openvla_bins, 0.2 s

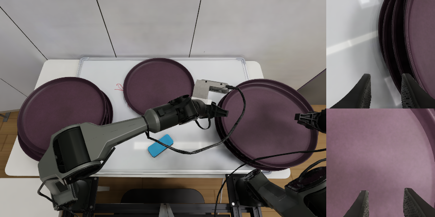R 486 43 591, 5 4 100, 98 21 -5, 30. L 163 -2 636, 49 -1 87, 85 20 -48, 25. Camera 761, 0 -42 -91

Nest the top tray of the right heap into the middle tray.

159 139 144 126 121 133 73 155 118 143 130 132 117 61
